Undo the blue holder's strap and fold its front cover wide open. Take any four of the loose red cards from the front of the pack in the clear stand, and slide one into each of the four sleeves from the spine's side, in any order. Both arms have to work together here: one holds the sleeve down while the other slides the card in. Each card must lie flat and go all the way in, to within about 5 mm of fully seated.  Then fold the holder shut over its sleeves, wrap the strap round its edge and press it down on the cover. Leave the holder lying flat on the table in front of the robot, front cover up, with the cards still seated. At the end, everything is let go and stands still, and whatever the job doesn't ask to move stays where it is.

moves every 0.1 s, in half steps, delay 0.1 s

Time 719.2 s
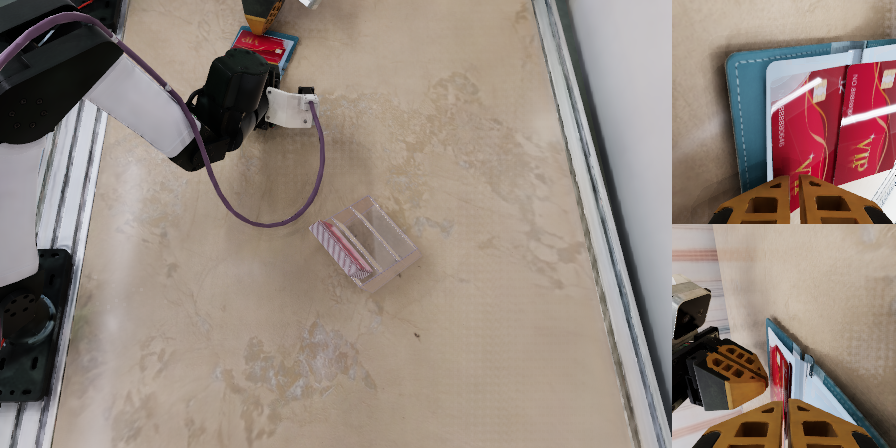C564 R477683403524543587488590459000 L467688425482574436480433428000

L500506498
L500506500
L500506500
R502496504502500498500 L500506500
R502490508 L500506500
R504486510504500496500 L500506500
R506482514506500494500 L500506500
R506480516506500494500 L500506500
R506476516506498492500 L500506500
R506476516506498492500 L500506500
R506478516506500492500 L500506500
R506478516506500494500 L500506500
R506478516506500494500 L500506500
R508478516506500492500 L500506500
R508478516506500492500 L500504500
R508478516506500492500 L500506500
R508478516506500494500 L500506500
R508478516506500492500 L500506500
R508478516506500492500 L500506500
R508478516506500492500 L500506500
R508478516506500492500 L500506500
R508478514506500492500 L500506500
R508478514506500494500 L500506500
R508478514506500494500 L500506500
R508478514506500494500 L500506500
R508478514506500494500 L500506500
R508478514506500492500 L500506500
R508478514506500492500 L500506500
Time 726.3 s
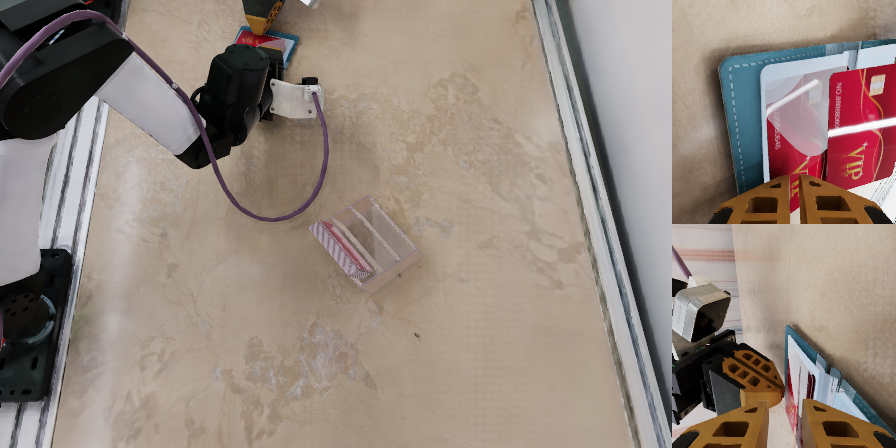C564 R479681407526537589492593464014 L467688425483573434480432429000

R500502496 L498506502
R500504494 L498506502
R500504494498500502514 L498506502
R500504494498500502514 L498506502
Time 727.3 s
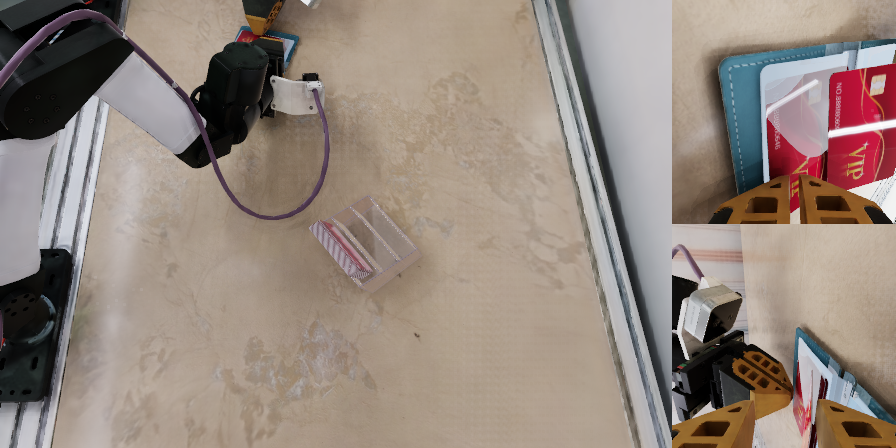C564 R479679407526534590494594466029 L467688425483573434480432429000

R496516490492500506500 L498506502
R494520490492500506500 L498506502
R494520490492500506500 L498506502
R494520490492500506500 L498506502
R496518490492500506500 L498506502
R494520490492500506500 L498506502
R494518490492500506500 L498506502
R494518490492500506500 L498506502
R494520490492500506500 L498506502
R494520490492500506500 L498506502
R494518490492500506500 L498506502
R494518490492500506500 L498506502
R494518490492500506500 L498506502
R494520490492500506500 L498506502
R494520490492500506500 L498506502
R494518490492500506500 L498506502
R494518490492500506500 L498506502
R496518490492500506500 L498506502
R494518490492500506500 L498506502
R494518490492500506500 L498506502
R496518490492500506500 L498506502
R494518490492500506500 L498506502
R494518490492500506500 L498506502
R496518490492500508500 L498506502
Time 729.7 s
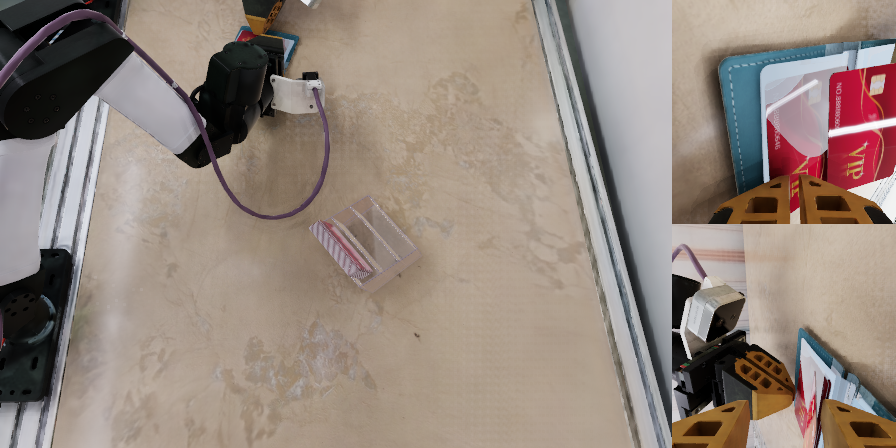C564 R479679407526534590495594466033 L467688425483573434480432429000

R496518490492500508500 L498506502
R496518490492500506500 L498506502
R496516490494500506500 L498506502
R496516490494500506500 L498506502
R496516490494500506500 L498506502
R494522488492500508500 L498506502
R492528488490500510500 L500506502
R492534486488500512500 L500506502
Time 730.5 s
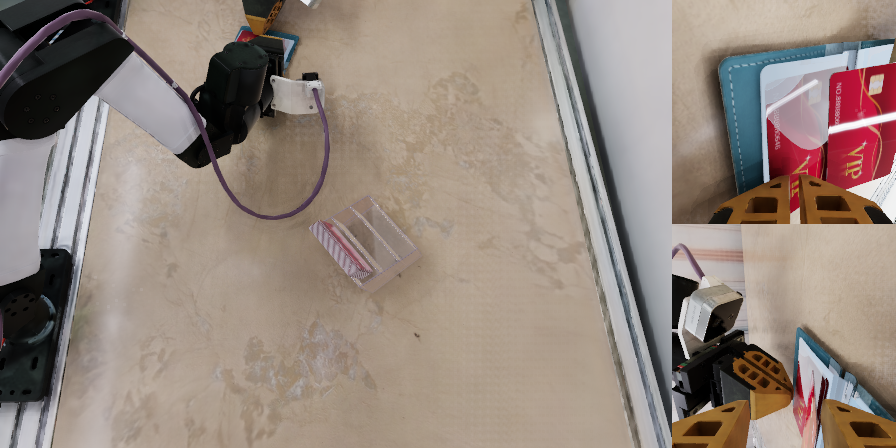C564 R479679407526535590495594466033 L467688425483573434480432429000

R490536486488500512500 L498506504
R498532482490502510500 L500506504
R504528480492504508500 L500506504
R506528478492504508500 L498506502
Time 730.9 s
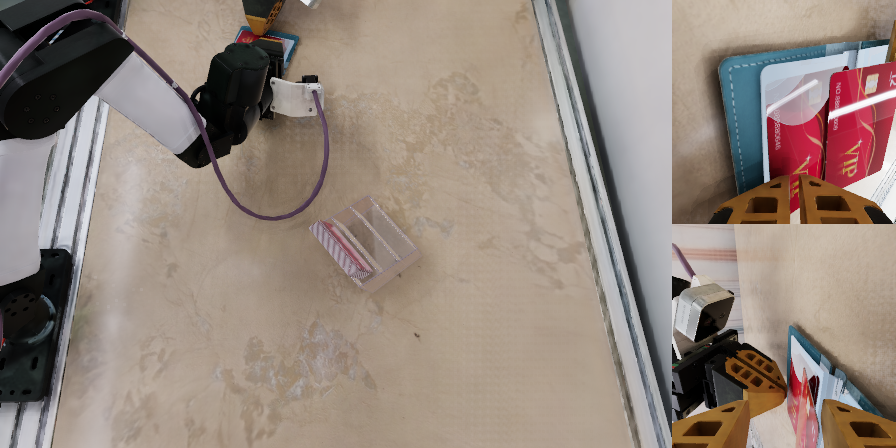C564 R479680407526536590493593464033 L467688425483573434480432429000

R508528476492504510500 L498506502
R513528472492506510500 L498506502
R515528470490508510500 L498506502
R515528470490508510500 L498506502
R511530472490506510500 L498506504
R510528474490506508500 L500506504
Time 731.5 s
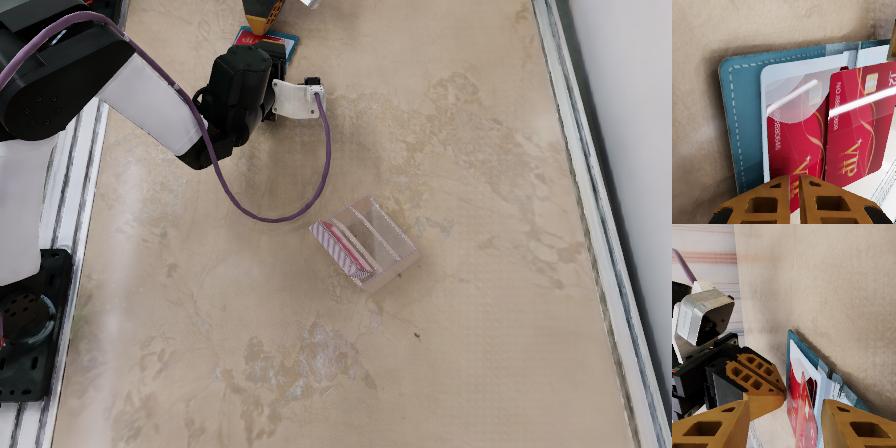C564 R480680406526536589493593464033 L467688425483573434480432429000

R508528474490506510500 L500506504
R506528476490506508500 L498506502
R506528478490506508500 L498506502
R506528478490506508500 L498506502
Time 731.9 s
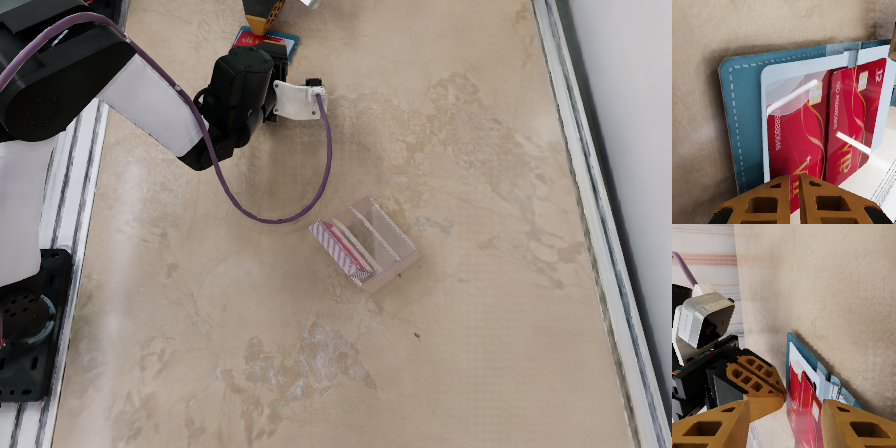C564 R480680406527536589492593464033 L467688425483573434480432429000

R504528478490506510500 L498506502
R504528478490506510500 L498506504
R504528478490504510500 L498506504
R504528478492504510500 L498506504
R504528478490506508500 L498506502
R506528478490506508500 L498506502
R506528478490506508500 L498506502
R504528478490504510500 L498506502
R504528478492504510500 L498506504
R504528478492506508500 L498506504
R504528478490506508500 L498506504
R504528478490506508500 L498506502
R504528478490506510500 L498506502
R504528478492504510500 L498506502
R504528478492504510500 L498506504
R504528478490506508500 L498506504
R504528478490506508500 L498506502
R504528478490506508500 L498506502
R504528478490504510500 L498506502
R494514474488508514500 L500506504
R485498472484512518500 L500506504
R482482474478514520500 L498506504
R482468478476516520500 L498506502
R476486484462514521500 L498506502
R474508488450510523500 L498506502
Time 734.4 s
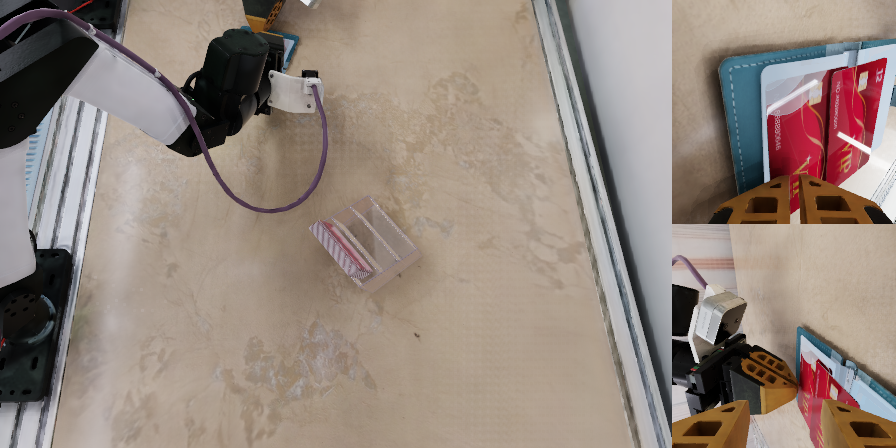C564 R479675405527543586488590459033 L467688425483573434480432429000

R474532484440510525500 L498506504
R470548473434508527500 L498506504
R467552467430508527500 L498506502
R467548463428508527500 L498506502
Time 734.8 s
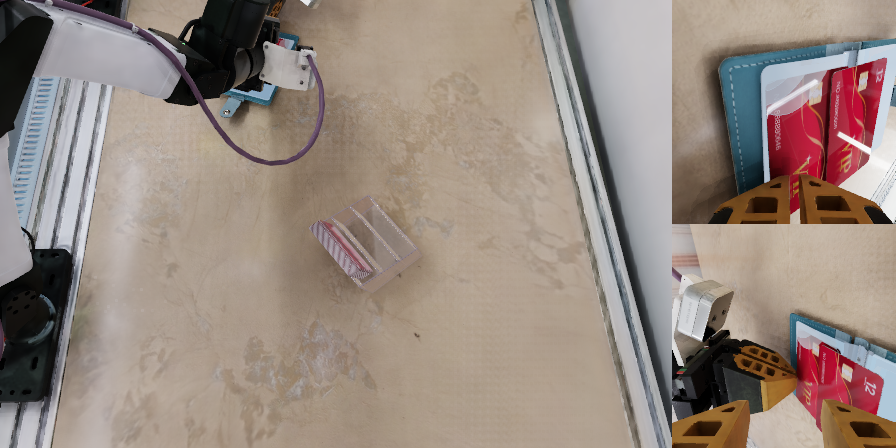C564 R476673408524561575480579442033 L467688425483573434480432429000

R465550461426508527500 L498506502
R461564455421510529500 L500506504
R459582445417510531500 L498506504
R457588439417508531500 L498506504
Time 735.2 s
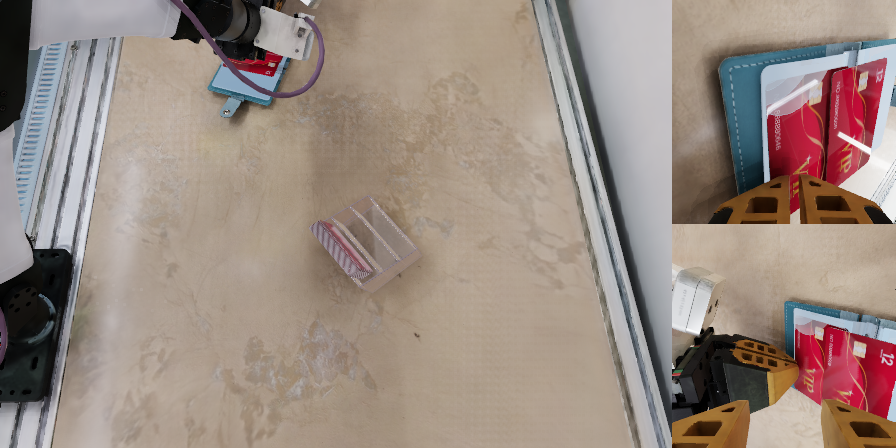C564 R474670412520578560476563426033 L467688425483573434480432429000

R463586435428508527500 L498506502
R467582433440510523500 L498506502
R471572433450510519500 L498506502
R477562440458508515500 L498506504
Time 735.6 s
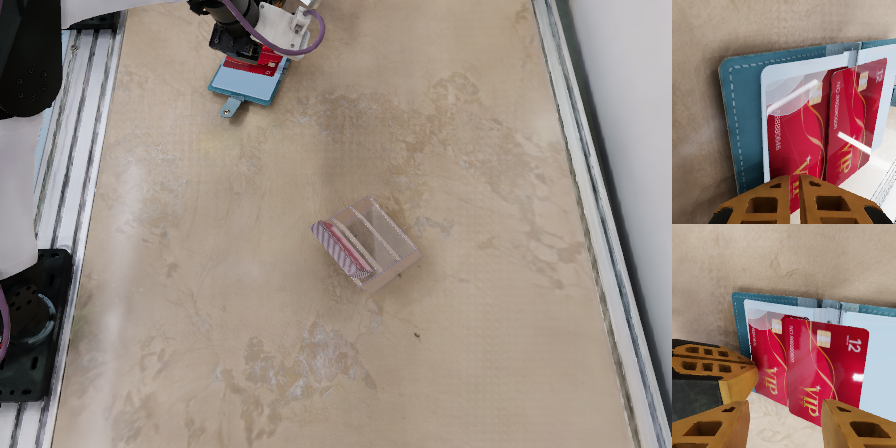C564 R471677412512591540471542414033 L467688425483573434480432429000

R481554450462508513500 L498506504
R483550456466508511500 L498506502
R481552458466508511500 L498506502
R481546456468508509500 L498506502
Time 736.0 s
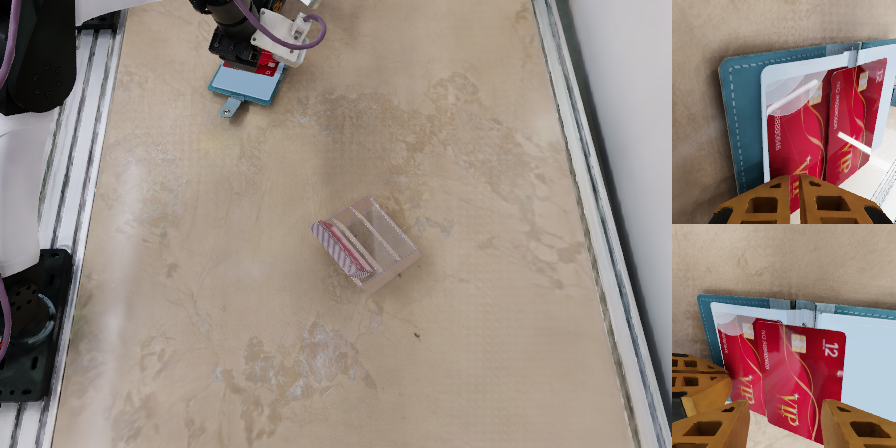C564 R470681411510594533470534411033 L467688425483573434480432429000

R483540456472508509500 L498506504
R487532456476508508500 L498506504
R489528460480506508500 L498506504
R491528462480506508500 L498506502
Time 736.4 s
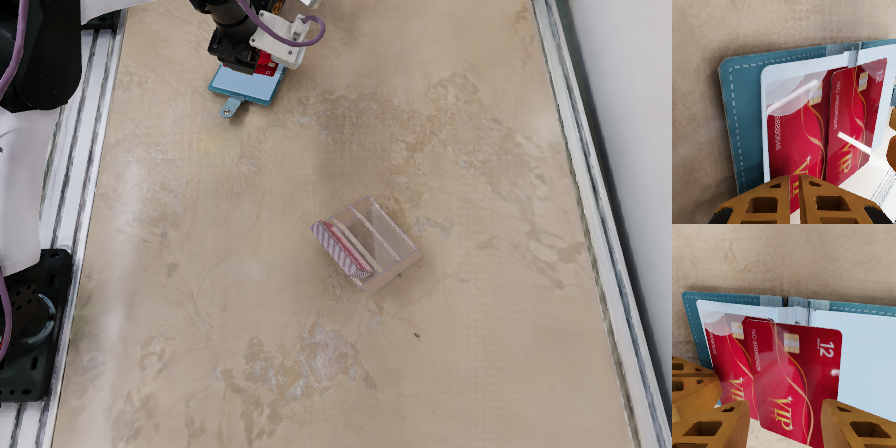C564 R469682411509595530470532410033 L467688425483573434480432429000

R489528462480506508500 L498506502
R491528462480506508500 L498506502
R491528460480506508500 L498506502
R491528460480506508500 L498506504
R489528460480508508500 L498506504
R489528460480508508500 L498506504
R489528460480506508500 L498506502
R489528460480506508500 L498506502
R489528460480506508500 L498506502
R489528460480506508500 L498506504
R489528462480506508500 L498506504
R491528462482506508500 L498506504
R493524468484506506500 L498506502
R495520472486506504500 L498506502
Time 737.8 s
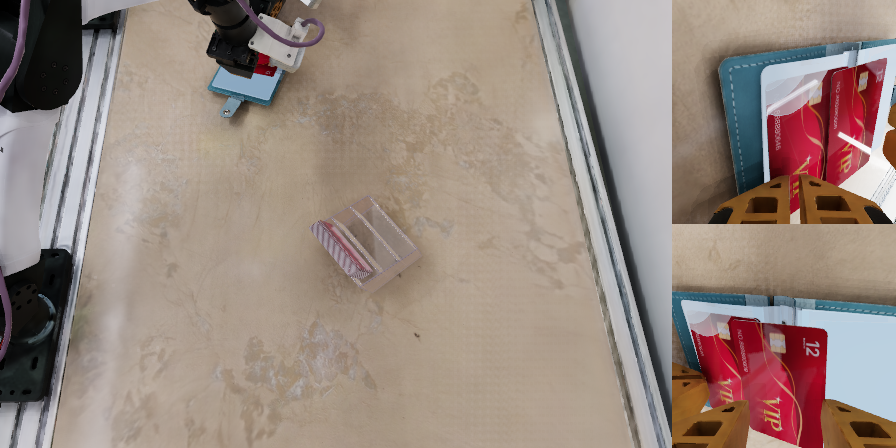C564 R468683409508596528470529409033 L467688425483573434480432429000

R494520474488506504500 L498506502
R494520474488506504500 L498506504
R494520474488506506500 L498506504
R494520474488506506500 L498506502
R494520474488504506500 L498506502
R494520474488504506500 L498506502
R494520474488504506500 L498506504
R494520474488504506500 L498506504
R494520474488504506500 L498506504
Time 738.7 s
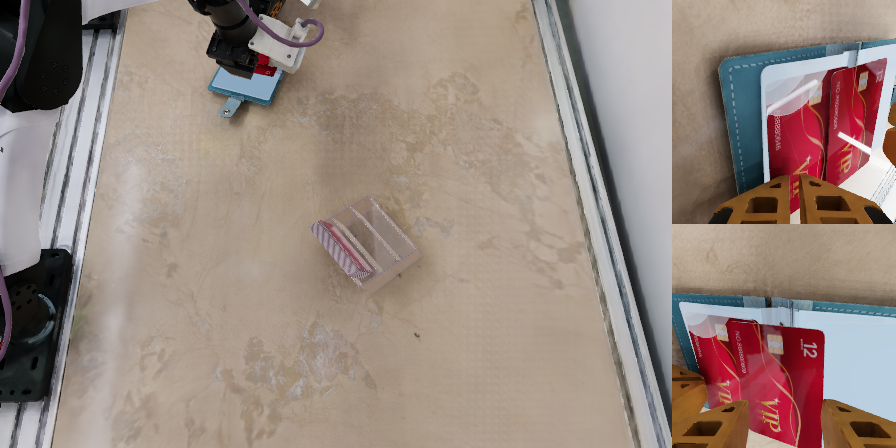C564 R468683409508596527469528409033 L467688425483573434480432429000

R494518478490504504500 L498506502
R494512484492504502500 L498506502
R496506490494504500500 L498506502
R498506490 L498506504
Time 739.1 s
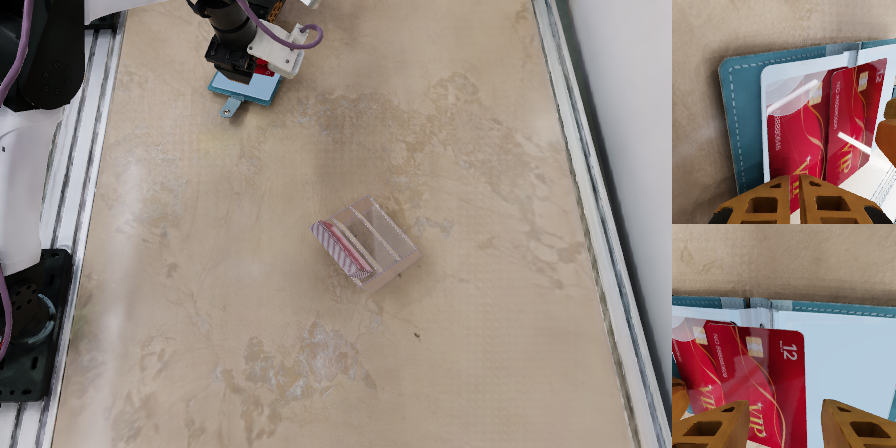C564 R468685407507597524468525408033 L467688425483573434480432429000

R500506490 L498506504
R500506492 L498506504
R498504494 L498506502
R500508496500500500500 L498506502
R500512500 L498506502
R502512506504500498500 L498506504
R504512512506500496500 L498506504
R506510516508500494500 L498506504
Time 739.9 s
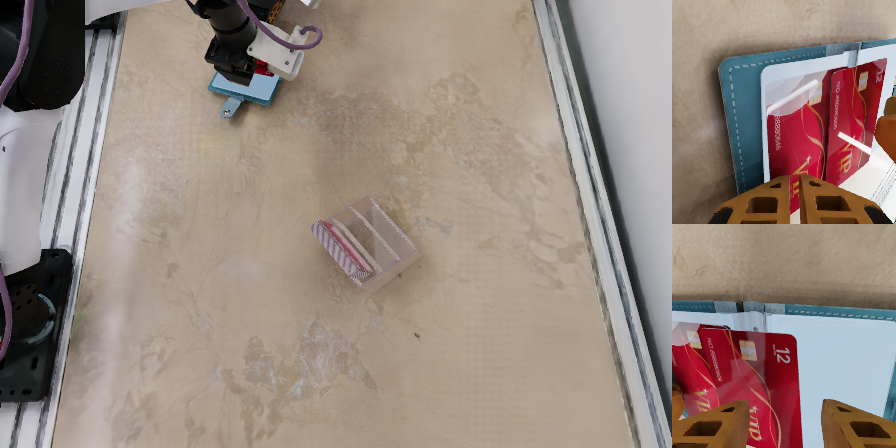C564 R468685406507597523467524409033 L467688425483573434480432429000

R508506522512498492500 L498506502
R508506526512498492500 L498506502
R507504530514498492500 L498506502
R506500526512498492500 L498506504
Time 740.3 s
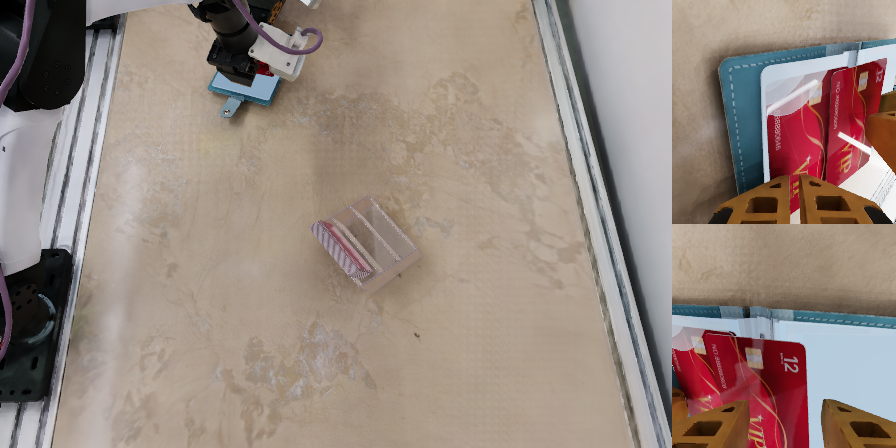C564 R469686408509596525468527409033 L467688425483573434480432429000

R504502526512498492500 L498506504
R501502530512498492500 L498506504
R501498530512496492500 L498506502
R501496534514496492500 L498506502
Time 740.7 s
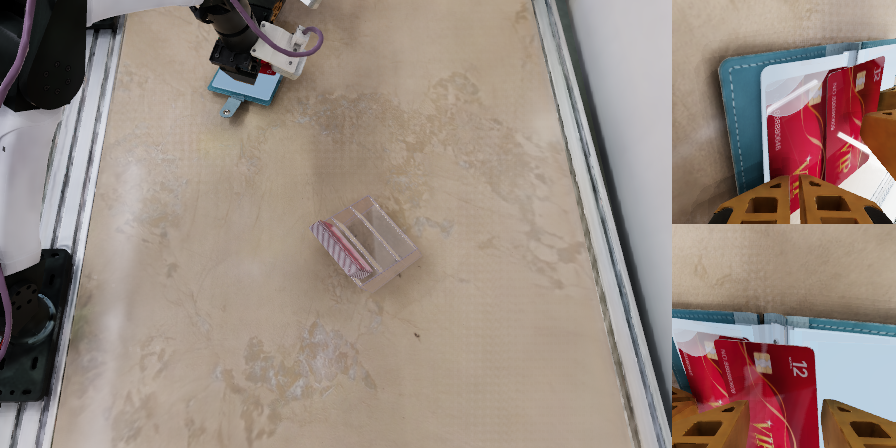C564 R470687409511595528468530410033 L467688425483573434480432429000

R501498538516496492500 L498506502
R499498536516496492500 L498506504
R495498534514496494500 L498506504
R493496532512494496500 L498506504
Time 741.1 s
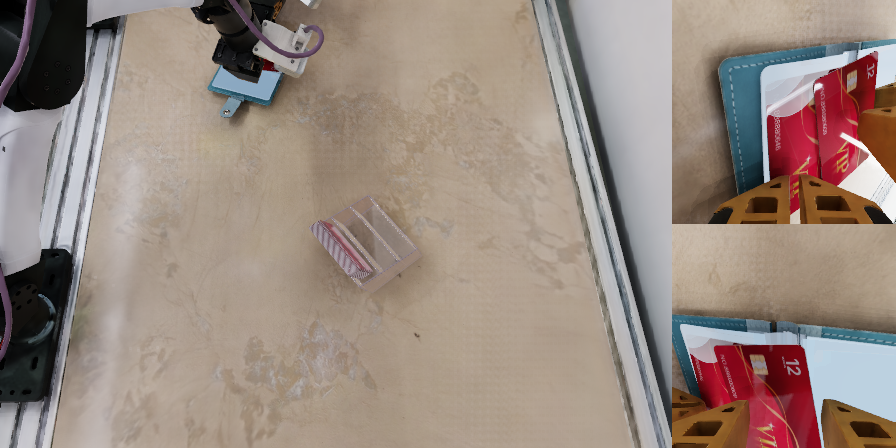C564 R471687410513595529469532411033 L467688425483573434480432430000

R493496530512496496500 L498506502
R491496530512496496500 L498506502
R491496530512494498500 L498506504
R491496528512494498500 L498506504
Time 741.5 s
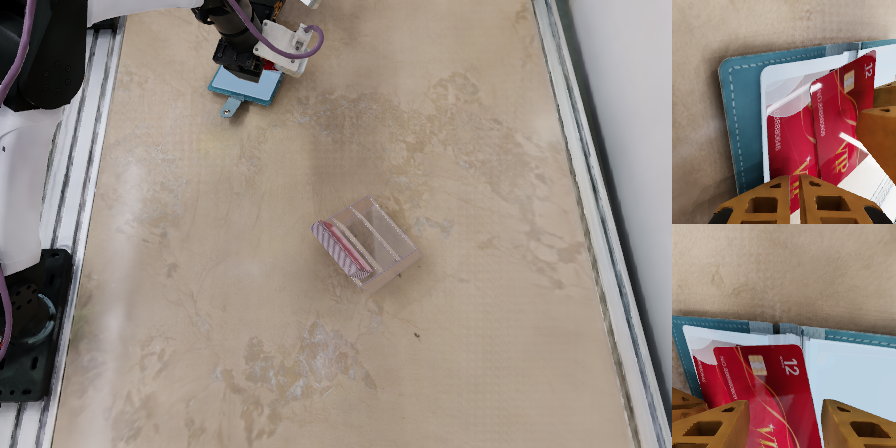C564 R471687410514594530469533411033 L467688425483573434480432430000

R491496528510494498500 L498506504
R491496528510494498500 L498506502
R491496530512494498500 L498506502
R489496528512494498500 L498506504
R491494528512494498500 L498506504
R491496528510494498500 L498506504
R489496528510494498500 L498506502
R491496528510494498500 L498506502
R489494528510494498500 L498506504
R491494528512496498500 L498506504
R491494528512496498500 L498506504
R489494528510494498500 L498506502
R489494528510494498500 L498506504
R491494528510494498500 L498506504
R491496528510496498500 L498506504
R489494528510494498500 L498506502
R489494528510494498500 L498506502
R491494528510494498500 L498506504
R491494528512496498500 L498506504
R484494526508494500500 L498506504
R476492526506492502500 L498506502
R469492527504492502500 L498506502
R463492527504490502500 L498506504
R467490527506490502500 L498506504
R473488528508492502500 L498506504
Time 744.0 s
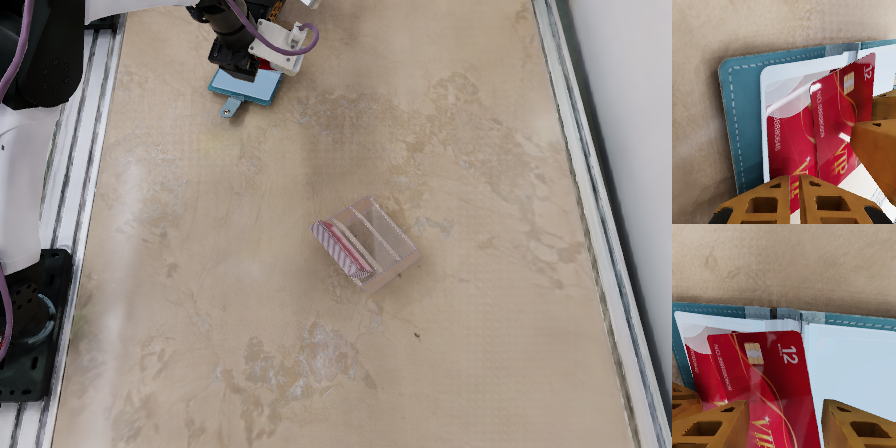C564 R469687411513595528470531410034 L467688425483573434480432430000

R473488530508492502500 L498506504
R473488532508492502500 L498506504
R471488533510490500500 L498506502
R473486536510490500500 L498506502
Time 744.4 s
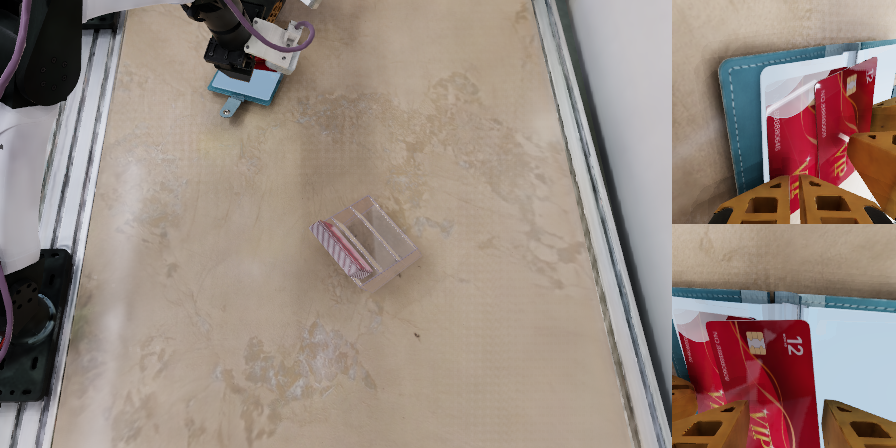C564 R467687411512595528471530409034 L467688425483573434480432430000

R479486534512492500500 L498506504
R483486534512492500500 L498506504
R485486534512494500500 L498506504
R485486534512494500500 L498506504
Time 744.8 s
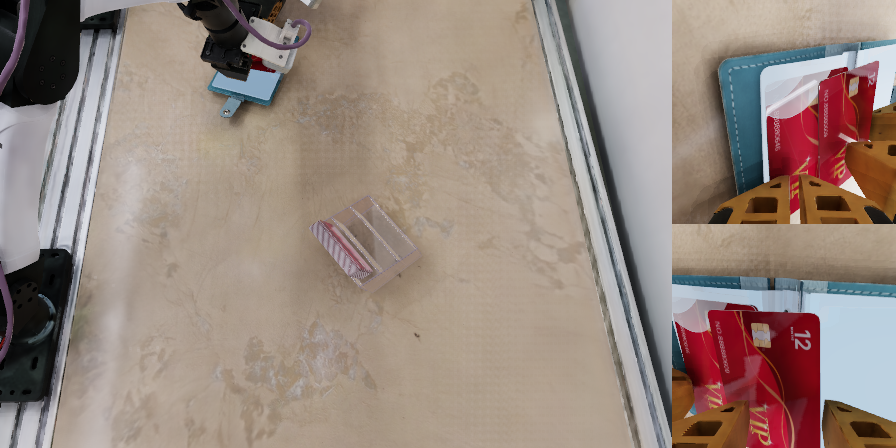C564 R466688412512595527472530409034 L467688425483573434480432430000

R485486532512494500500 L498506504
R485486532512494500500 L498506504
R485486532512494500500 L498506504
R485486532512494500500 L498506504
R485486532512494500500 L498506504
R487486532512494500500 L498506504
R493486528512496500500 L498506504
R500486522510498500500 L498506504
R506488516510498500500 L498506504
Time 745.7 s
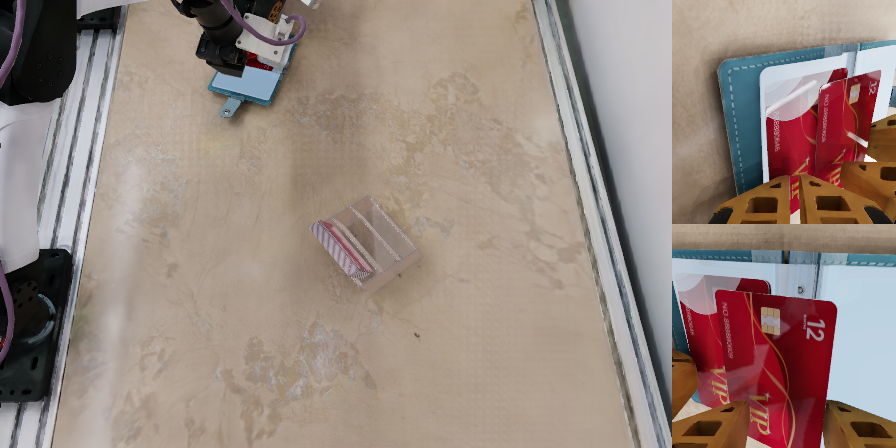C564 R464687413512595528474530408034 L467688425484573434480432430000

R506488516508498500500 L498506504
R506488516508498500500 L498506504
R506488516508498500500 L498506504
R506488516510498500500 L498506504
R506488516508498500500 L498506504
R506488516508498500500 L498506504
R506488516508500500500 L498506504
R506490514508500500500 L498506504
R506490514508500500500 L498506504
R506490512508500500500 L498506504
R506490514508500500500 L498506506
R506490514508500500500 L498506506
R512488514508500498500 L498506504
R518486512510502498500 L498506504
R518488512510502498500 L498506504
R522486516512502496500 L498506504
R526486518514502496500 L498506504
R530486521514504494500 L498506504
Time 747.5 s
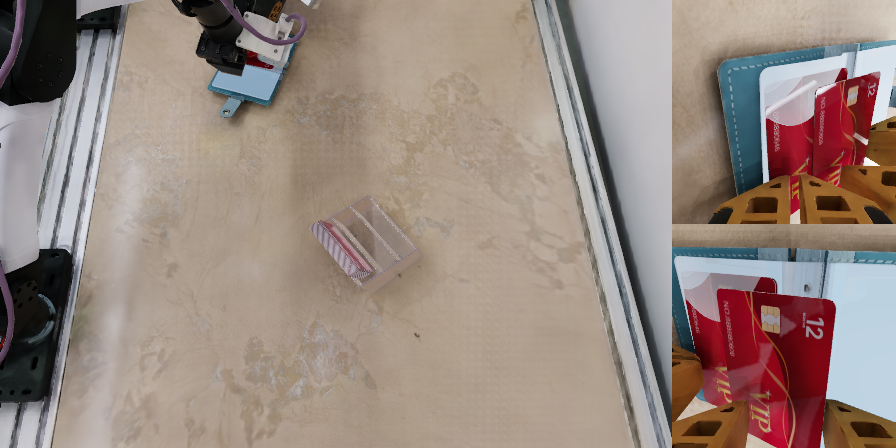C564 R464687414512595530474532409034 L467688425484573434480432430000

R530486521516504494500 L498506506506502500500
R530488521516504494500 L498506506506502500500
R532488521516504492500 L498506506506502500500
R528490517514504494500 L498506506506502500500
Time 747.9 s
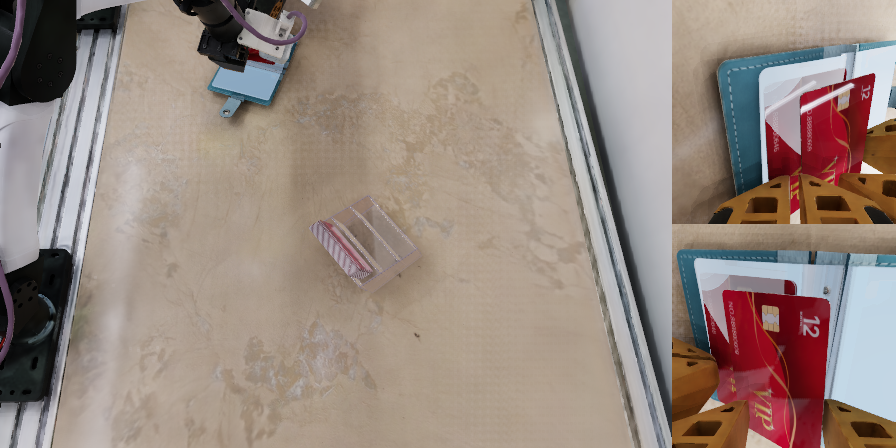C564 R464686416512594532475534410034 L467688425484573433480431430000

R526490514512502494500 L498506506506502500500
R526490514512502494500 L498506506506502500500
R526490514512504494500 L498506506506502500500
R526490514512502494500 L498506506506502500500
R526490514512502494500 L498506506506502500500
R526490514512502494500 L498506506506502500500
R526490514512502494500 L498506506506502500500
R526490514512504494500 L498506506506502500500
R526490514512502494500 L498506504506502500500
R524490514512502494500 L498506504506502500500
R522490512510502494500 L498506506506502500500
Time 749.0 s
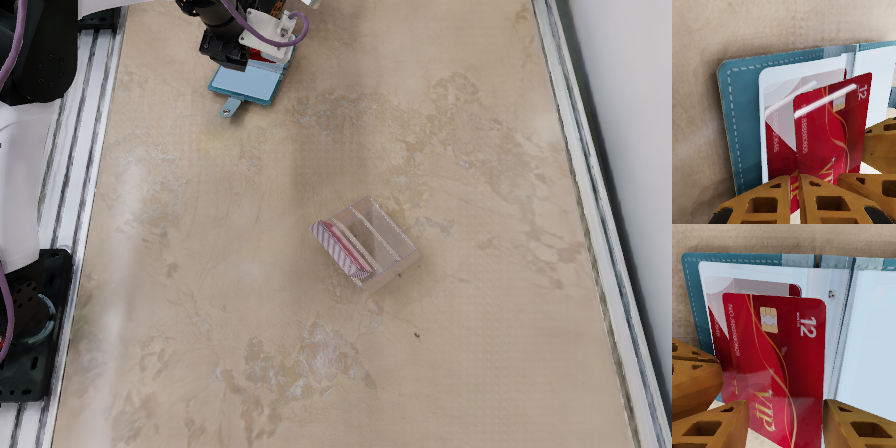C564 R465686416512594533474535410034 L467688425484573433480431430000

R522490512510502494500 L498506506506502500500
R522490512508502494500 L498506506506502500500
R520490512508502492500 L498506506506502500500
R520490512508502492500 L498506506506502500500
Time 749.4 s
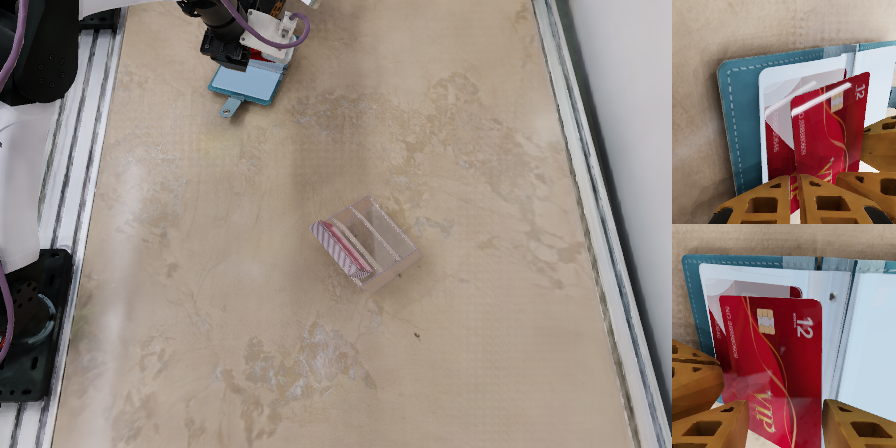C564 R465686416512593534474536410034 L467688425484573433480431430000

R518490510508502494500 L498506506506502500500
R518490510508502494500 L498506506506502500500
R518490510508502494500 L498506506506502500500
R518490510508502494500 L498506506506502500500
R518490510508502494500 L498506506506502500500
R518490510508502494500 L498506506506502500500
R518490510508502494500 L498506506506502500500
R518490510508502494500 L498506506506502500500
R518490510508502494500 L498506506506502500500
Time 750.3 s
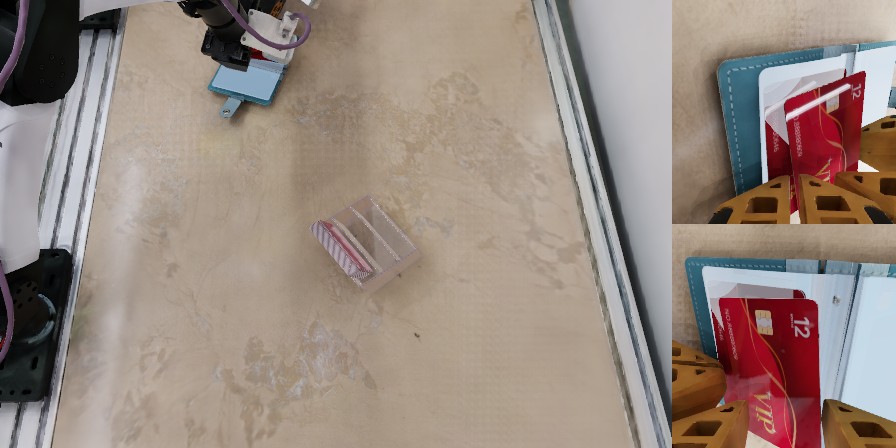C564 R466687417512593535474537411034 L467688425484573433480431430000

R514490508506502494500 L498506506506502500500
R510490506504502496500 L498506506506502500500
R508490506 L498506506506502500500
R508490506 L498506506506502500500
